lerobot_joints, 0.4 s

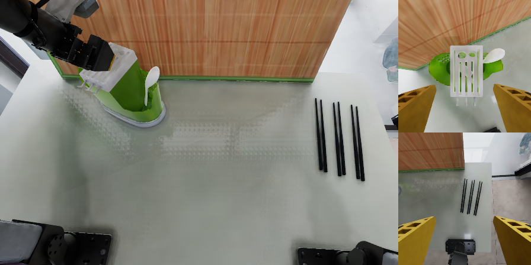R joints -13 78 97 -83 -7 -10, 276 -351 312, 45 2 -89, 0 -100 -3, 93. L joints -4 94 94 -64 8 17, 383 260 236, 41 -17 -90, -38 -92 0, 93. Camera 61 -4 543, 43 5 -90, 6 -100 -3
{"right_j1.pos": -12.8, "right_j2.pos": 77.6, "right_j3.pos": 96.9, "right_j4.pos": -83.3, "right_j5.pos": -6.9, "right_j6.pos": -10.5, "right_grip.pos": 100, "left_j1.pos": -3.8, "left_j2.pos": 94.3, "left_j3.pos": 93.8, "left_j4.pos": -64.5, "left_j5.pos": 8.1, "left_j6.pos": 17.0, "left_grip.pos": 100}

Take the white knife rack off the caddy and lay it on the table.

{"right_j1.pos": -12.8, "right_j2.pos": 77.6, "right_j3.pos": 96.9, "right_j4.pos": -83.3, "right_j5.pos": -6.9, "right_j6.pos": -10.5, "right_grip.pos": 100, "left_j1.pos": -4.8, "left_j2.pos": 95.7, "left_j3.pos": 90.7, "left_j4.pos": -60.0, "left_j5.pos": 7.9, "left_j6.pos": 16.2, "left_grip.pos": 100}
